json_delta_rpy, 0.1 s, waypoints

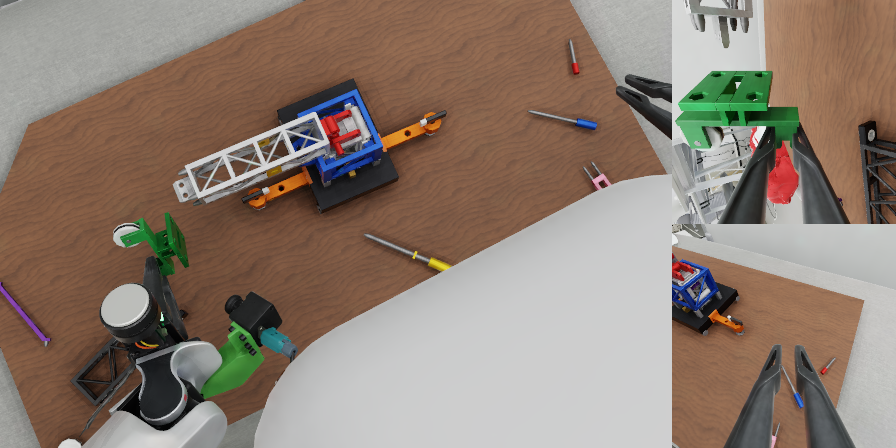R 243 -282 174, 85 37 -37, 40 -92 -1, 10. L 292 148 106, 84 -15 -52, -53 0 -85, 12. Camera 151 45 817, 15 -8 -99, -45 -89 0

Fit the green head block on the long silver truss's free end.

{"right": {"position": {"x": 0.0, "y": 0.2, "z": -0.2}, "rotation": {"roll": 0.1, "pitch": 0.8, "yaw": 0.0}}, "left": {"position": {"x": 6.4, "y": 3.5, "z": -3.5}, "rotation": {"roll": 0.5, "pitch": -3.4, "yaw": 0.4}, "grip": 0.00}}
